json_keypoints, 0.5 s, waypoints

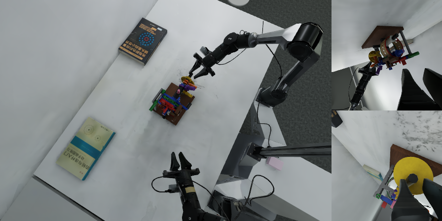R 397 -175 103, 40 68 -61, -87 7 -49, 30. L 281 217 177, 60 -65 -47, 80 49 36, 27. Camera 321 237 876, 13 -22 -97, -87 -49 0
{"right": {"points": [348.1, -256.1, 176.7, 418.0, -176.3, 115.4, 375.0, -172.8, 91.0]}, "left": {"points": [208.7, 294.7, 233.0, 299.9, 228.6, 185.4, 262.8, 205.9, 168.6]}}

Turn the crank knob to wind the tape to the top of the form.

{"right": {"points": [355.0, -249.0, 171.1, 423.7, -168.2, 110.1, 382.3, -165.3, 86.1]}, "left": {"points": [209.3, 296.1, 232.0, 300.2, 229.0, 185.2, 262.8, 206.2, 168.6]}}
